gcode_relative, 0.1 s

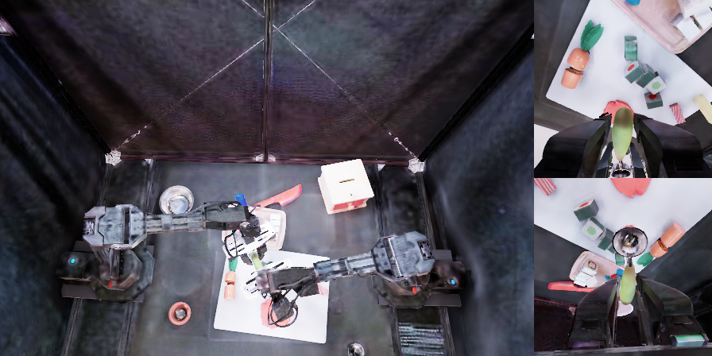R -28 1 175, 22 10 -97, -49 87 -2, 19. L 14 22 167, -24 -12 -96, 49 -87 -1, 23. Camera -212 3 1242, 42 -1 -91, 2 -100 2

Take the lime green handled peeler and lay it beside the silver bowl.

T1 G91 G1 X0.0 Y0.0 Z0.0 A0.0 B0.0 C0.0 S0.0
T2 G91 G1 X-0.3 Y0.1 Z0.1 A0.2 B0.1 C0.0 S0.0
